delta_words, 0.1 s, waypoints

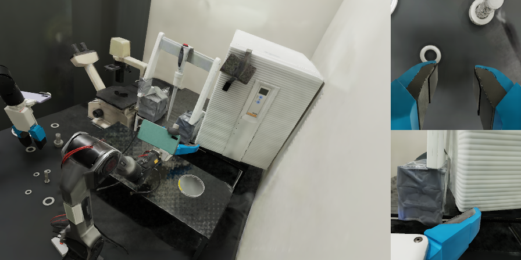R 97 568 786, 44 6 89, 90 -1 -44, 157. L -483 725 722, 10 97 20, 99 -8 -9, 44. Camera 782, 15 54 83, 96 -27 0

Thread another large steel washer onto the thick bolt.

R up 1 tipaway 0 L left 19 down 14 away 4 tipnear 2 cw 1 tipleft 2
